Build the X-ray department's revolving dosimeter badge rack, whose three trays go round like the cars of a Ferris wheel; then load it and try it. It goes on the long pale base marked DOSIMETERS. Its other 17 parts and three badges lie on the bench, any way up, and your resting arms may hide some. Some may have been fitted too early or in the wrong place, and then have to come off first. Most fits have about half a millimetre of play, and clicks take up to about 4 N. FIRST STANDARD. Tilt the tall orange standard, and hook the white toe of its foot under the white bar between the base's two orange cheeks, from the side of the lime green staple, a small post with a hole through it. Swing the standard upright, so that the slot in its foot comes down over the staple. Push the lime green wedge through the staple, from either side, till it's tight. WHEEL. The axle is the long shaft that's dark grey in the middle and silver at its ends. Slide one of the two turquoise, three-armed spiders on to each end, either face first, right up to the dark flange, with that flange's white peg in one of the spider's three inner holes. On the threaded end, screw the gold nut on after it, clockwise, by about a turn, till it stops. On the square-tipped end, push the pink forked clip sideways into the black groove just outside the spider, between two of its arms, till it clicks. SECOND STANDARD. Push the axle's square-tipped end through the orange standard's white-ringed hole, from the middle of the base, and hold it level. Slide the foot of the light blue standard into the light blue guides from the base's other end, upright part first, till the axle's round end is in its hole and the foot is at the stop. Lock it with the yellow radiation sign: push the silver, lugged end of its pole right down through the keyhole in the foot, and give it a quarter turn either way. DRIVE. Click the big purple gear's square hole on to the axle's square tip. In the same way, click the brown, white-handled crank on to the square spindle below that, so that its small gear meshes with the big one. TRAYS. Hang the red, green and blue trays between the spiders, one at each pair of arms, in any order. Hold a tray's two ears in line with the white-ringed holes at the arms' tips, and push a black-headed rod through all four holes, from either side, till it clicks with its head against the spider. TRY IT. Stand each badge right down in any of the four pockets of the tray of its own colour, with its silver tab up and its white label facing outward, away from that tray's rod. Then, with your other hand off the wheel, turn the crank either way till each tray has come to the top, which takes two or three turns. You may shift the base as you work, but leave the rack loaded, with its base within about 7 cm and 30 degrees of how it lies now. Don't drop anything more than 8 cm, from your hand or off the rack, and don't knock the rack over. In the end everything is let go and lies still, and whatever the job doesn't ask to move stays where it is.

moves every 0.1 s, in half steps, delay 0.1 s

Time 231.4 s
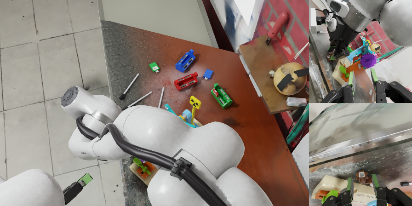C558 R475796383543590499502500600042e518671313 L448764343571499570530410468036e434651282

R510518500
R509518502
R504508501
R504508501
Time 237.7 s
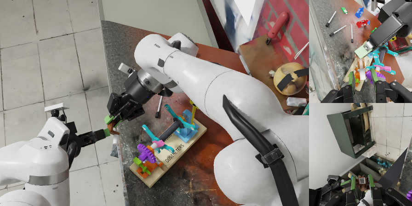C558 R462747378433560457565576506027e550650310 L461743369558560555576435491036e451635242

L512516520
L509510514
L514514515502502500500
L509514514
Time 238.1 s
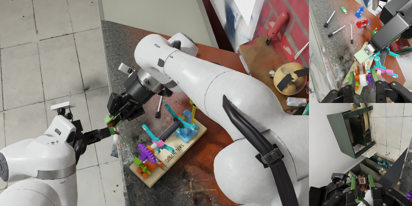C558 R462747378433560457565576506027e550650310 L463746372558560555576436491036e452635246

L505508511
L506506509
L508506510
L510512510
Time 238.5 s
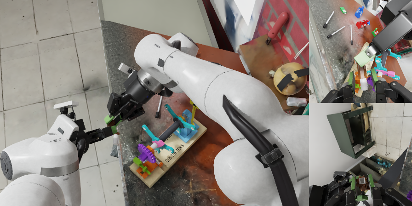C558 R462747378433560457565576506027e550650310 L465747373558560555576435490036e453636249

L506508509
L501504506
L499500504
L501502504498500500464
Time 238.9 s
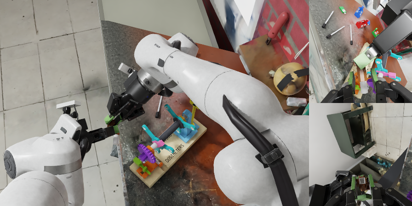C558 R462747378433560457565576506027e550650310 L466748374558560555576435490036e453636250

L500502502498500500464
L500502502498500500466
L498502502500500500476
L500500502500500500483
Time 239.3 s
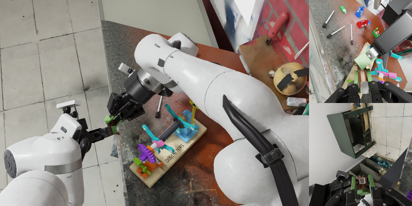C558 R462747378433560457565576506027e550650310 L465748374558560555576436491017e453636251

L500500502500500500483
L500500502500500500483
hold
R498500500
hold
R498500500500500500514
R500500500500500500510
R500500500500500500510
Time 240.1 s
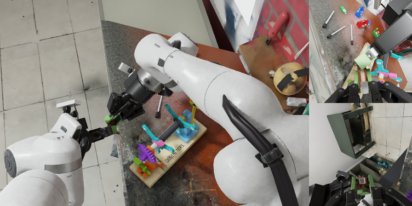C558 R462747378433560457565576506034e550650311 L466748375558560555576436491017e453636251

hold
R517486513
R531472522
R548470531499502494500
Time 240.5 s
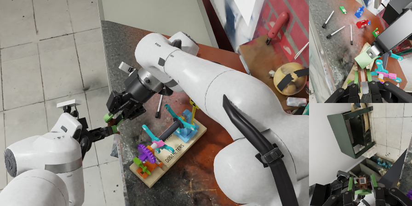C558 R464745381432560458564576506037e551650311 L466748375558560555576436491017e453636251

R550480534500502490500
R541514538500504480500
R534540542500506471500
R521540532499504478500
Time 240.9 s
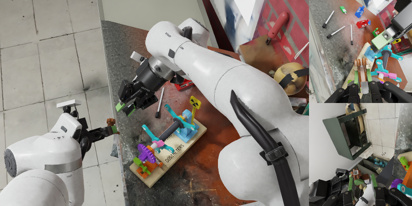C558 R474746388439568460574567503037e552650312 L465748375558560555576436491017e453636251

R519538533502506479485 L502506491501506504490
R531538538503508475485 L505514485502510510490
R528540537503506475488 L507514484502508510490
R522542536503506477500 L508518482505510513490
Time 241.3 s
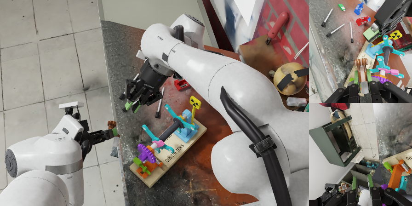C558 R478754395449577463584555499022e550654316 L466751372557563553579440486017e453636251

R530544545505510474500 L511524473506516517490
R529540541505508476500 L511526473503516516490
R527542537506508478500 L509522476503516516490
R530544543507510476500 L511524473504518518490
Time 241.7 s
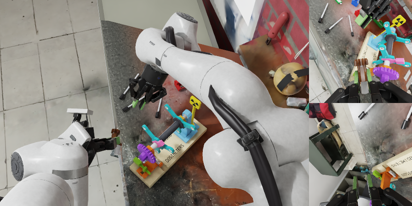C558 R483762403460586468591541495022e546658319 L468756368556567549583450475017e454636250

R531542540507508476500 L510526471504516518490
R527542541507508478500 L511522473504514518490
R530544545509510476500 L509522474506516517490
R532546544509508477500 L511524473504516518490
